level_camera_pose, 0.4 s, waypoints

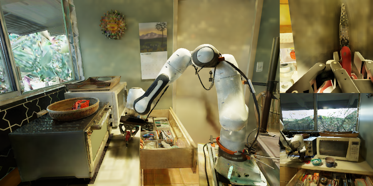R -106 492 815, -22 98 -2, -98 -22 2, 33. Camera 740, -1 22 97, 100 4 0
R473623454478598498402478502033

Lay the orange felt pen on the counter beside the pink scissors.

R482607461478598498402478502033
